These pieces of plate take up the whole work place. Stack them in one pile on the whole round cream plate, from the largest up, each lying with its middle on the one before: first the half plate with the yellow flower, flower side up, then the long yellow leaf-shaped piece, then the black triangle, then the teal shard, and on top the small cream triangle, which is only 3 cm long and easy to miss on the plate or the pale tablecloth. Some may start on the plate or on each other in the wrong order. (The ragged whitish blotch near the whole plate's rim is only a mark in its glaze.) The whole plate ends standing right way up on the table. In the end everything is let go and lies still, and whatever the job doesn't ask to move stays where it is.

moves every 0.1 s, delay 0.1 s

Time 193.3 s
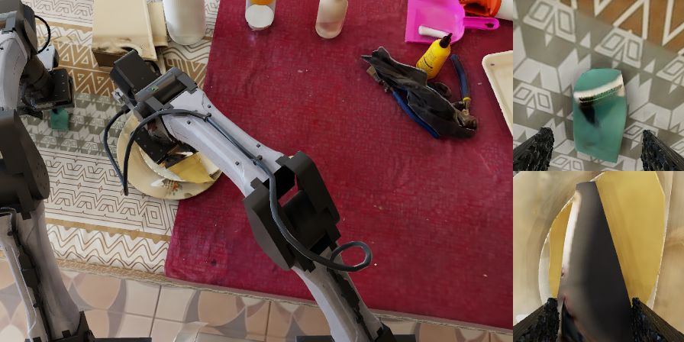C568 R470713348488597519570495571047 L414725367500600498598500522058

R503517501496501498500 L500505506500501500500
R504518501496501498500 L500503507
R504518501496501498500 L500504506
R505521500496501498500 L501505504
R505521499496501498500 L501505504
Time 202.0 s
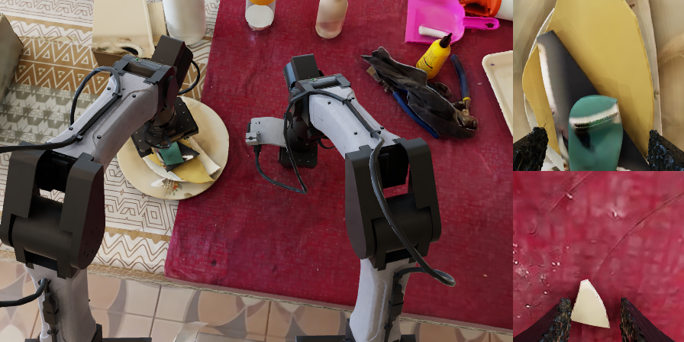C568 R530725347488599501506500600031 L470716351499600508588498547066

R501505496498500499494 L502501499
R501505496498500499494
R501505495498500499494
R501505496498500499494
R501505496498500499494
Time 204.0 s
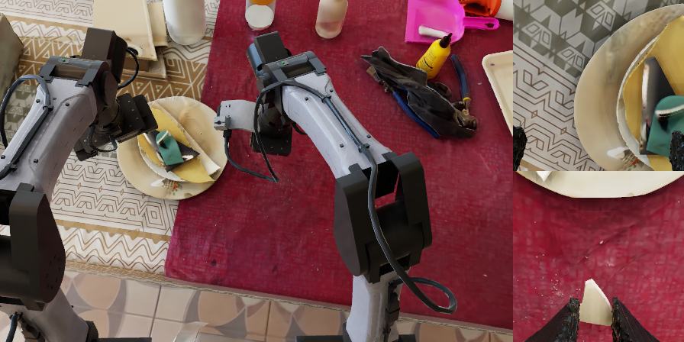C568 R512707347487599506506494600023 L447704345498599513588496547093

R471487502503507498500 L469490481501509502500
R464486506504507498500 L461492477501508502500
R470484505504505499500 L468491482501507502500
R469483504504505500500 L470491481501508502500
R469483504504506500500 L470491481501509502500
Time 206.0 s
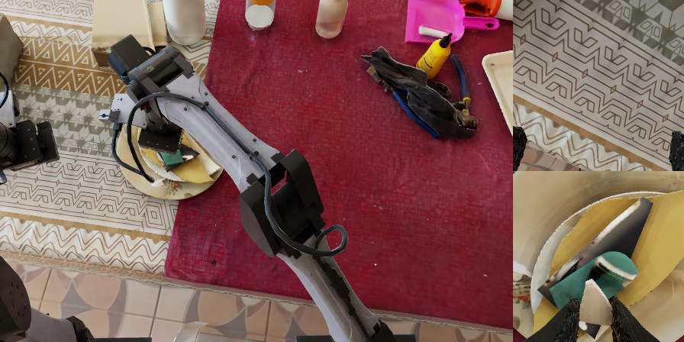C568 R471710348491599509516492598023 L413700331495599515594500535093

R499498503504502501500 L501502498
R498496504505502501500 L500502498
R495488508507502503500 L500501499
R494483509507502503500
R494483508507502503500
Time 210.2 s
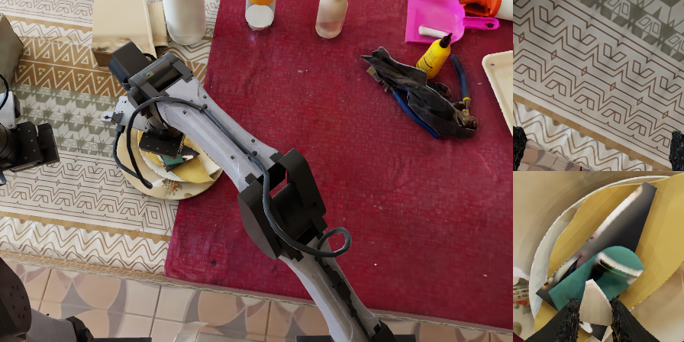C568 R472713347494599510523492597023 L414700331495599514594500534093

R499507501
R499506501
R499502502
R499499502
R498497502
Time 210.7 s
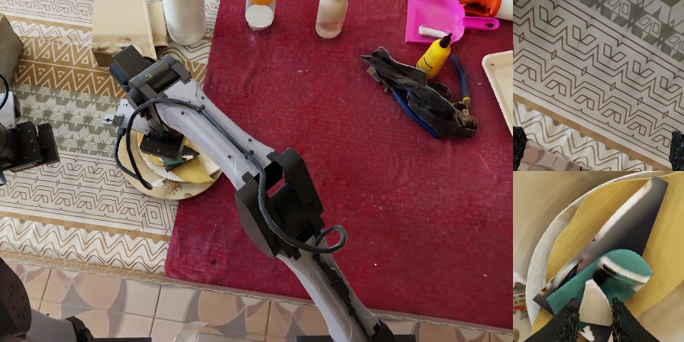C568 R472715347495600508523493597023 L414700331495599514594500534093

R498498502
R498498502
R499498502
R499498501
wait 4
R500499500500500500530
R500499500500500500530
R500499500500500500517
hold
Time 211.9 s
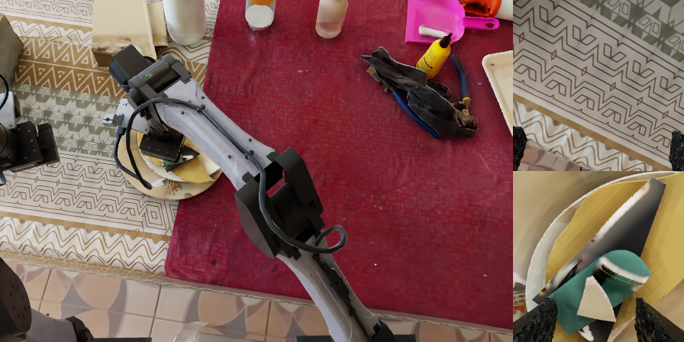C568 R472715347495599509523493597052 L414700331495599514594500534093

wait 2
R499490501502500502500
R499481500503500503500
R500470500505500505500
R501459498507500506500
R506442493511500510540
R510428488514500513540
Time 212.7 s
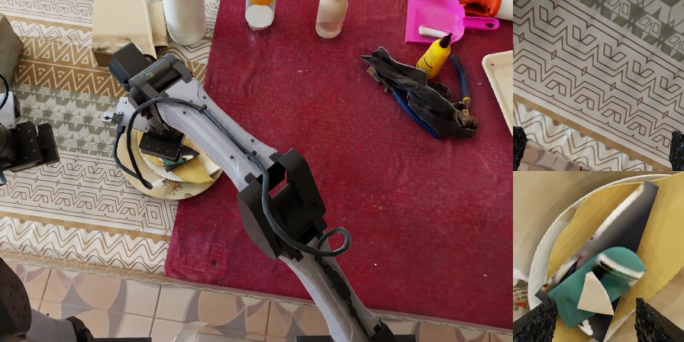C568 R473710347492599512524491597071 L414700331495599514594500534093

R515423483516500515523
R515422482518500516500
R509447488514500512500
R502470496509500508500
R497489502505500504500
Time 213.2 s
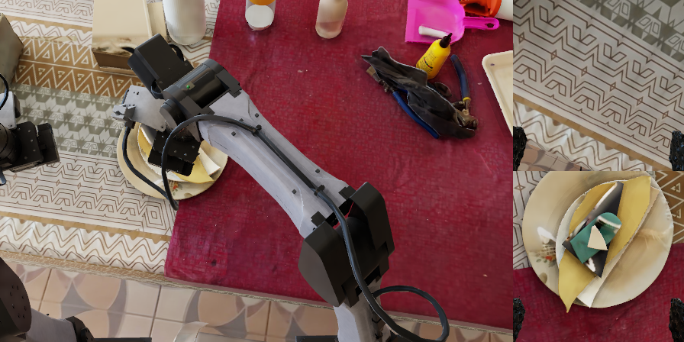C568 R479686341478594527526479594093 L414700331495599514594500534093

hold
hold
hold
hold
R500496499
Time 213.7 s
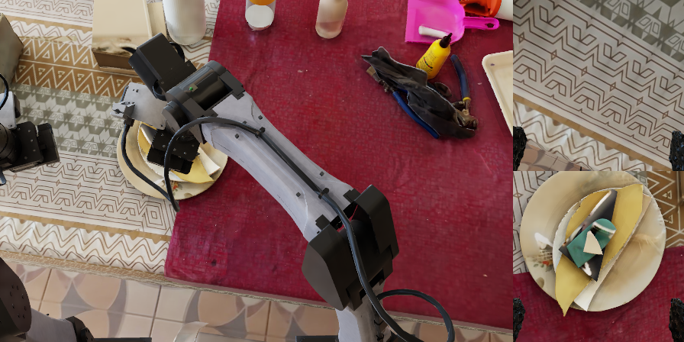C568 R478688341478594527526479594093 L414700331495599514594500534093

R500494499
R500494499
R500493499
R500493499
R501495499
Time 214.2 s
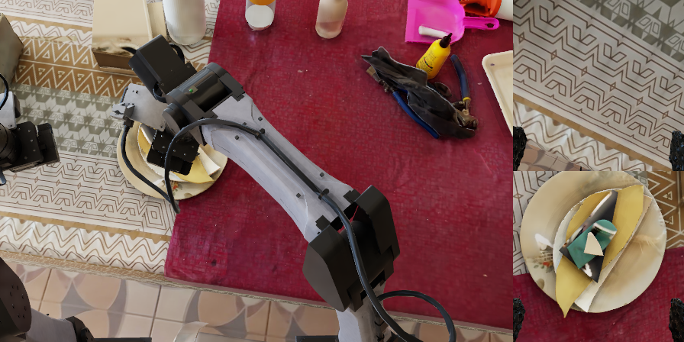C568 R478687341477593528526478594093 L414700331495599514594500534093

R501498500
hold
hold
hold
hold
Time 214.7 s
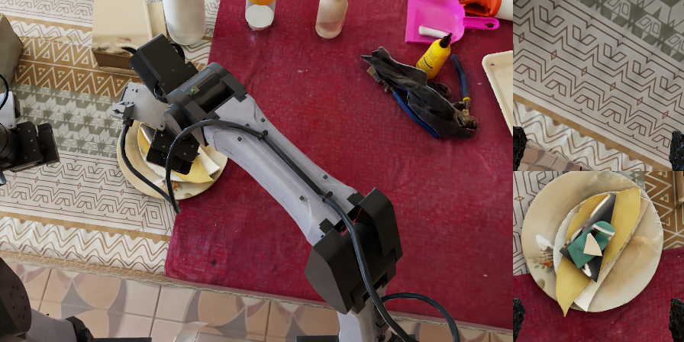C568 R478686340476593529526478594093 L414700331495599514594500534093

hold
hold
hold
hold
hold
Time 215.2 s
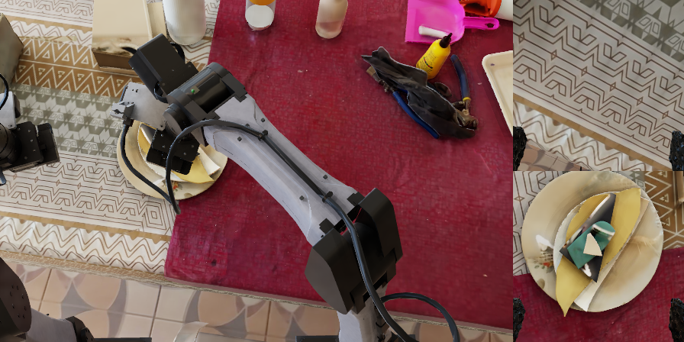C568 R478686340476593529526478594093 L414700331495599514594500534093

hold
hold
hold
hold
hold
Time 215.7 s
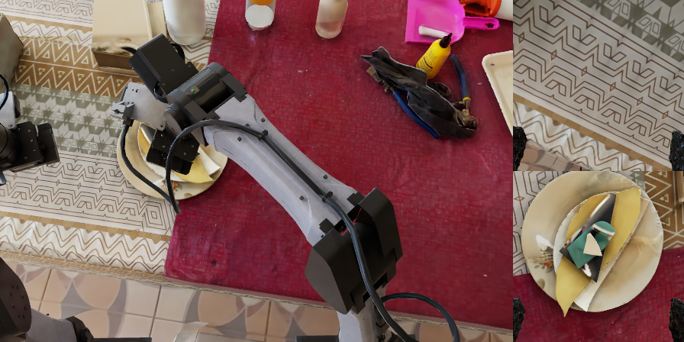C568 R478686340476593529526478594093 L414700331495599514594500534093

done
